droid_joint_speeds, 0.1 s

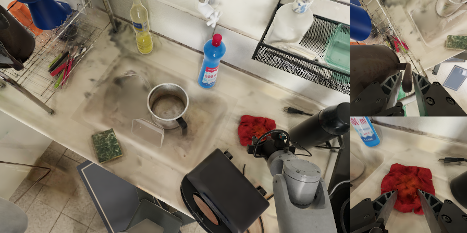R joints -69 -39 57 -98 54 47 0, 510 -206 128, 59 30 -75, 44 -90 0, 41. L joints 89 45 -62 -91 -64 36 -60, 299 528 356, 7 7 -100, -50 -86 -9, 21. Camera 191 -45 867, 32 17 -93, 47 -89 0

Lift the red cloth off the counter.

[0.00, -0.01, 0.01, 0.01, 0.02, -0.01, -0.02, 1.00, 0.07, 0.02, -0.04, 0.03, 0.01, 0.02, -0.05, 0.54]
